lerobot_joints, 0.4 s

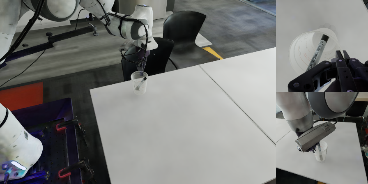R joints 21 40 5 -95 -12 129 69, 595 265 125, -6 -12 -99, 60 79 -14, 5. Camera 297 -445 761, 26 65 -71, 93 -36 1
{"j1.pos": 21.0, "j2.pos": 40.5, "j3.pos": 5.2, "j4.pos": -95.5, "j5.pos": -11.9, "j6.pos": 129.4, "j7.pos": 68.9, "grip.pos": 6}

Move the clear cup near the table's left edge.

{"j1.pos": 20.8, "j2.pos": 45.1, "j3.pos": 5.7, "j4.pos": -90.7, "j5.pos": -11.7, "j6.pos": 127.8, "j7.pos": 67.0, "grip.pos": 0}
